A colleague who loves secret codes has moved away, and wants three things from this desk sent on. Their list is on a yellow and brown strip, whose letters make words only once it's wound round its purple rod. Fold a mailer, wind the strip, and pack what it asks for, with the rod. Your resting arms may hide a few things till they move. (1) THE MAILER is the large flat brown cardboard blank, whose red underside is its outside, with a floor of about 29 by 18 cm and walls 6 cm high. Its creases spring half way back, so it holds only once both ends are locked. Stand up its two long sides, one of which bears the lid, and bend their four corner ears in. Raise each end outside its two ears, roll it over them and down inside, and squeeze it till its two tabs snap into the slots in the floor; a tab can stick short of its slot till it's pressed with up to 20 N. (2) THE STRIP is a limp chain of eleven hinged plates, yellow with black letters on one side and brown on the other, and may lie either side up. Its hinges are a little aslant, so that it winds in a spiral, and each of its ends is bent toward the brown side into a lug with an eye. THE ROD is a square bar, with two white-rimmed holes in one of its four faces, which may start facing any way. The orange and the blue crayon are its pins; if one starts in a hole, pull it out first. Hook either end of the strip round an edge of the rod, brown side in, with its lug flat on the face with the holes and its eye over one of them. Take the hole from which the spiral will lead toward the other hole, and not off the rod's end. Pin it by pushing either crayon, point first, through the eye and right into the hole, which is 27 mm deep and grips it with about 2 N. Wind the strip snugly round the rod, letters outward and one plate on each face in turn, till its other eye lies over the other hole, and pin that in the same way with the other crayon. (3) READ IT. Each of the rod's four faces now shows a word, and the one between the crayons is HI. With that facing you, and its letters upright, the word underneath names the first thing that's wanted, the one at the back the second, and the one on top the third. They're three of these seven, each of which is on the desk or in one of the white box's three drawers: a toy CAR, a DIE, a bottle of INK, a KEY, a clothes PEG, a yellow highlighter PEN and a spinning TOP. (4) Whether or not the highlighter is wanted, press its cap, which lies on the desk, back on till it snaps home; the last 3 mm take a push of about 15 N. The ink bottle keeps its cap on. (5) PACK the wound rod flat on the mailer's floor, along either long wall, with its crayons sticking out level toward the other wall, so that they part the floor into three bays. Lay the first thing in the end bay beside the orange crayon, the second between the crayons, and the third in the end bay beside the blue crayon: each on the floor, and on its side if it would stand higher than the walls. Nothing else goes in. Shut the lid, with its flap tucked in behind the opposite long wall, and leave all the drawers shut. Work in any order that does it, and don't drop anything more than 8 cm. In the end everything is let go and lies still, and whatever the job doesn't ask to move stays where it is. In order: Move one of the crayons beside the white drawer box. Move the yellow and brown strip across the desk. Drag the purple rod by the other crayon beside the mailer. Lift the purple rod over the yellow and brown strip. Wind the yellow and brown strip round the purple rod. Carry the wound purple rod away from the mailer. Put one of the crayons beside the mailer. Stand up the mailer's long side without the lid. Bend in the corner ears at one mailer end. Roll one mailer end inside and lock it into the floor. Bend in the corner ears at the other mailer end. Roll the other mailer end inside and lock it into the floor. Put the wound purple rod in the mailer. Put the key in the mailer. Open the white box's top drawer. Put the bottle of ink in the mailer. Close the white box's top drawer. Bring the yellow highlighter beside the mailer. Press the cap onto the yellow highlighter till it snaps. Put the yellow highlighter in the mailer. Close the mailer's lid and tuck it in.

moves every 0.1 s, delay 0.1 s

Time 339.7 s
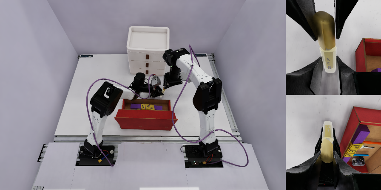C559 R534683373504600494509494401020 L532699374597522506507499400024

R504488500502503500488 L499503498
R504490500 L499503498
R503491501 L499503498
R503492501 L499503498
R503492501 L499503498
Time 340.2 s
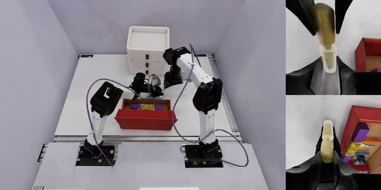C559 R534681373504600494506494400020 L532699374597522506506499400024

R502494501 L499503499
R502497501 L499502499
hold
R500503501
R499503501
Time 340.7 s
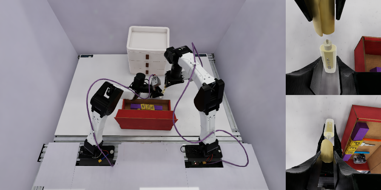C559 R535679373504600496506496400020 L532700373597523505506497400024

R499503500 L501498500
R498503500 L501498500
R498503500 L501498500
R499503500 L500498501
R499503500 L500498501
R499503500 L500498501
R499503499 L501498500
R499503499 L500498501
R499503499 L500498501
R499503499 L500498501
R499503499 L501498500
R499503499 L501498500
R499503499 L500498501
R500503499 L500498501
R500503499 L500498501
R500502499
R500502499 L501498500
L501498500
hold
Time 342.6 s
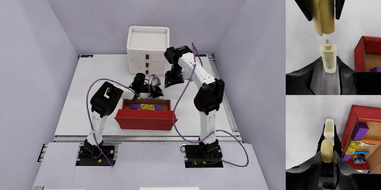C559 R535679373503600496506495400020 L532700373597523506506497400024

hold
hold
hold
L499502499
L499503499
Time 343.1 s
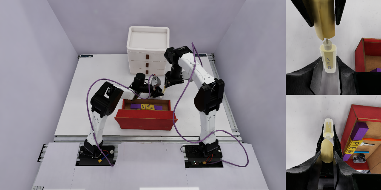C559 R535679372503600495506495400020 L532699373597522506506499400024

R500504500 L499502499
R499507500 L499502499
R498509500 L499502499
R498507500 L498502500
R498507500500500499490 L499502500
R498508499499500499490
R499512497497499498490
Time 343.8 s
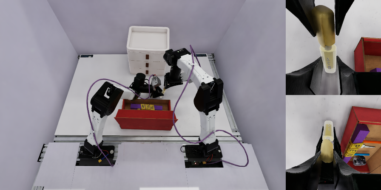C559 R534683372504600494506494400020 L532699373597522505506498400024

R499519495495499497490
R499527492492499496490
R499531489490499496490
R501533485488499495490 L500498502
R501538481486499494490 L500498502
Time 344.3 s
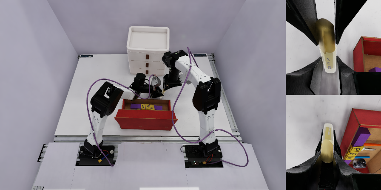C559 R534687372505600492507492401020 L532700373597523505506496400024

R501544478484498493490 L500498502
R502550475482498492490 L500498502
R500500500500500500490 L500498502
R500500500 L500498502
R501500500 L500498502
L500498502
R500537479486498494490 L500498501
R500574459473496488490 L500498501
R502578457472496487490 L500498501
R503579457471496487490 L500498501
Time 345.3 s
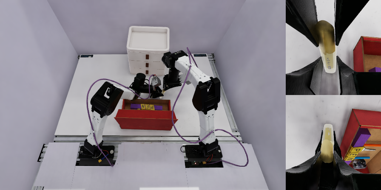C559 R533688372505600492507491401020 L532700373597523505506496400024

R503574458472496488490 L500498501
R503573458473496488490 L500498502
R503573458473496488490 L500498502
R503573458473496488490 L500498502
R503573458473496488490 L500498501
R503573458473496488490 L500498502
R503573458473496488490 L500498501
R503573458473496488490 L500498501
R503573458473496488490 L500498501
R503573458473496488490 L500498501
R503573458473496488490 L500498501
R503573458473496488490 L500498501
R503573458473496488490 L500498501
R503573458472496488490 L500498501
R503573458472496488490 L500498501
R503573458473496488490 L500498501
R503573458473496488490 L500498501
R503573458473496488490 L500498501
R503573458472497488490 L500498501
R503573458472497488490 L500498501
R503573458473496488490 L500498501
R503573458473496488490 L500498501
R503573458472496488490 L500498501
R503573458472497488490
R503573458473496488490 L500498501
R503573458473496488490
R503573458473497488490
R502553469479498491490 L500498501
R501534480486498494490
R501516488492499496490
R502498495498500499490
R503491498500501500490
R504478502505501501490
R504475502504501501490
R504472500504500501490
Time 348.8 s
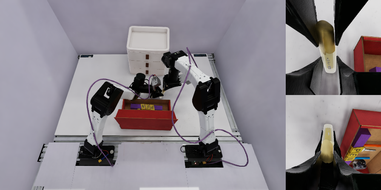C559 R533687372505600493507493401020 L532699373597522506506498400024

R503474499503500501490
R504478496 L501505495497501502490
R504481494 L501508493496501503490
R504481494 L501508493496501503490
R504481494 L501508493496501503490
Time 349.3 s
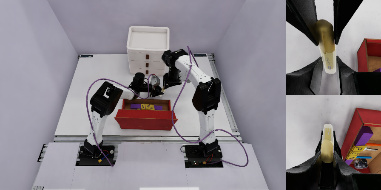C559 R533685374505600495507495400020 L532698375598520507507501400024

R504482494 L501508493496501503490
R504482494 L501509494496501503490
R503485495 L500511495496501503490
R503487496 L499512497496500503490
R502489496 L498514497496500503490
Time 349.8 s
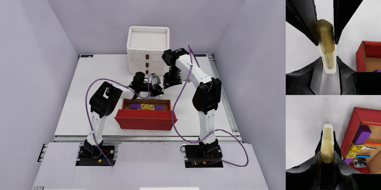C559 R534683373506600495507495400020 L532695374598520506506501400024

R501491496 L497516497496500503490
R500493497 L497517497496500503490
R499495498 L496519497496499504490
R498497499 L496521497495499504490
R498498499 L495522498495499504490
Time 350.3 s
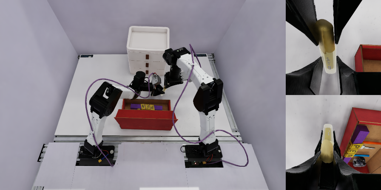C559 R535681372506600496507496400020 L533694374598519505505502400024

R498499499 L495523498495499504490
R498499500 L495523498495499504490
R498499500 L495523498495499504490
R497504500 L495523498495498504490
R496508500 L495524498495498504490
R496511500 L495524498495498504490
R496512500 L495524498495498504490
R495515500 L494524498495498504490
R494518501 L494524499495498504490
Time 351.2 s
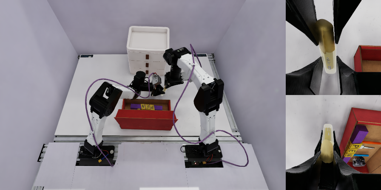C559 R535681372506600496507496400020 L534693373598518504504502400024

R493521501 L494523500495498504490
R494521502 L494522500495498504490
R494518503501494500490 L495519501496498504490
R494515503503489500490 L496515501496498503490
R494513504504482500490 L496513501496498503490
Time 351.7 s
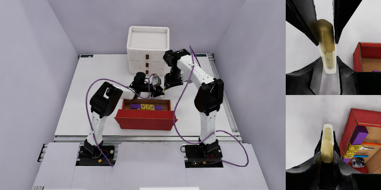C559 R535683372505600496509495401020 L533696373598520504504501400024

R495512503505478500490 L496513500497499503490
R495511504506475501490 L497511501497499502490
R495510503507474501490 L497510501497499502490
R495509503505480500490 L497510501498499502490
R495509503504487500490 L497509501498499502490
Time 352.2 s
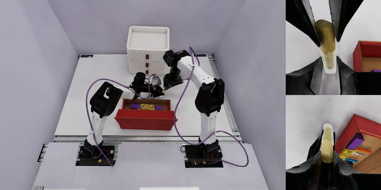C559 R535684372504600501532499405020 L533697373598520504504500400024

R495509503503493500490 L497509501498499502490
R495508503502496500490 L497509501497499502490
R495508503502497500490 L497509501497499502490
R495508502 L497509501497499502490
R496508502 L497509501497499502490
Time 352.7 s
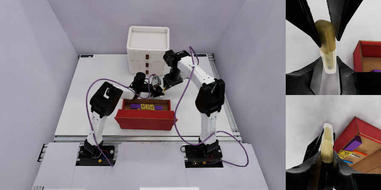C559 R535685372503600502539501408020 L533697373598521504504500400024

R496507502 L497508501498499502490
R497505503 L498506501498499501490
R497503503 L498504500
R498502502 L499503500
R498502502 L499503500
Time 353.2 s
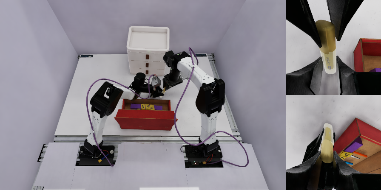C559 R534686372502600503540502408020 L532698373598521504504500400024

R498503502502493499490 L499503500
R498503502504486500490 L499503500
R498504501505479500490 L499502500
R499503501505475500490
R499500502506473501490 L501497500
R499499502506472501490 L501496500
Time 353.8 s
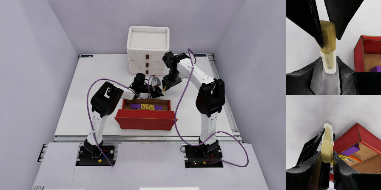C559 R534688372501600507558505418020 L532700373597522504505498400024

R499499501506472501490 L501496500
R499499500506472501490 L501496500
R499499500506471501490 L501496500
R499499500506471501490 L501496500
R499499500504478501490 L501496500
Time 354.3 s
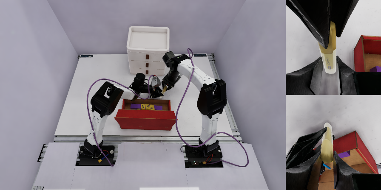C559 R534688373496599513578511438020 L532700373597522504505498400024

R500499500503486501490 L501496500
R500499499501492501490 L501496500
R500499499500496501490 L501496500
L501496500
L501496500
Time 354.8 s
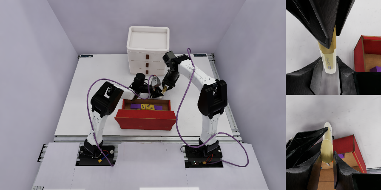C559 R534688373494599515586513451020 L532700373597522504505498400024

L501496500
L501496500
R500507497498500499490 L501496500
R499514494495499498490 L501496500
R500524490492499496490 L501496500
R501534486489499495490 L501496500
R502545481486499493490 L501496500
R503556475482498491490 L501496500
R504565470479498490490 L501496500
R505574465476497488490 L501496500
R506575465476497488490 L501496500
R505575465476497488490 L501496500
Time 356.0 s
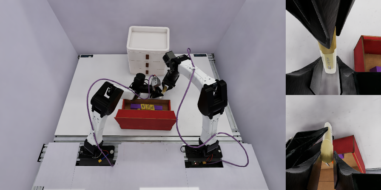C559 R534688373493599515587513452020 L532700373597522505505498400024

R505574465476498488490 L501496500
R505574465476498488490 L501496500
R505574465476498489490 L501496500
R505574465476498489490 L501496500
R505574465476498489490 L501496500
R505574465476498488490 L501496500
R505574465476498488490 L501496500
R506574465476498488490 L501496500
R505574465476498488490 L501496500
R505574465476498488490 L501496500
R505574465476498488490 L501496500
R505574465476498488490 L501496500
R505574465476498488490 L501496500
R505574465476498488490 L501496500
R505574465476498488490 L501497500
R505574465476498488490 L501497500
R505574465476498488490 L501497500
R505574465476498488490 L501497500
R505574465476498488490 L501497500
R505574465476498488490 L501497500
R505574465475498488490 L501497500
R505574465476498488490 L501497500
R505574465476498488490 L501497500
R505574465476498488490 L501497500
R505574465475498488490 L501497501
R505574465475498488490 L500497501
R505574465476498488490 L500497501
R503559474481498491490 L501497501
R502543482486499493490 L501497501
R501532487489499495490 L501497501
R501523491492500496490 L501497501
R500515494494500498490 L501498501
R500508497497500499490 L501498501
R500505499498501499490 L500498501
R499503500499501499490 L500498501
R499503500499501499523 L500498501
